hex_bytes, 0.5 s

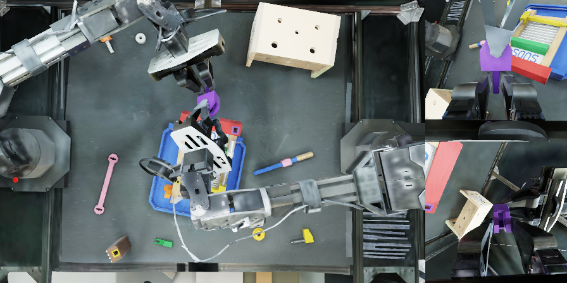R 4 593 95, 3 55 83, -48 -72 50, 25. L 4 618 134, 49 71 -50, -87 42 -26, 10. Camera 859, 2 100 5, 100 -2 0

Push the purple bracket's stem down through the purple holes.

7FB8077FE7F67FC80EFFF7F78057FF7FA7F6801975
